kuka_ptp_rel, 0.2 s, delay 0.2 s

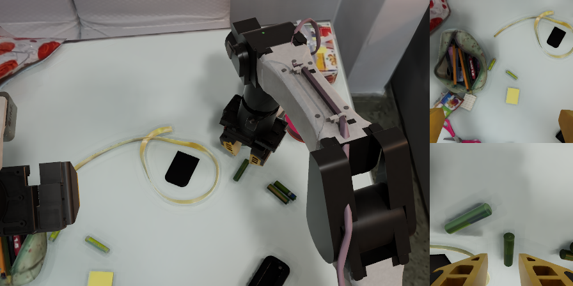R joints 13 138 120 -77 -9 48, 428 -53 36, -13 14 -98, -58 -81 -4, 24. L joints 14 77 97 -84 6 12, 272 228 301, 44 0 -90, 0 -100 0, 94. Camera 60 32 786, 46 -4 -89, -9 -100 0

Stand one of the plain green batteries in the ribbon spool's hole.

R: PTP_REL {A1 -0.14, A2 0.81, A3 0.03, A4 0.36, A5 0.00, A6 0.21}
R: GRIP(24.4)
